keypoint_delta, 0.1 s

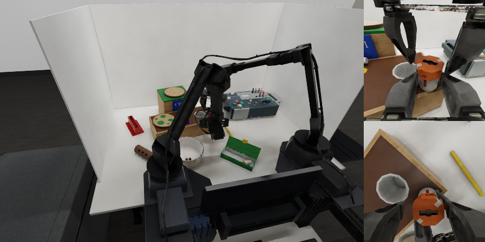R 159 526 815, 1 100 3, 89 1 -45, 62. L 162 553 801, -1 17 99, 100 -2 1, 37. Camera 664, 0 59 81, 100 0 0

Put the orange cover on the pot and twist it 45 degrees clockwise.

R500500500496500502504500498 L500500500463501500537499500
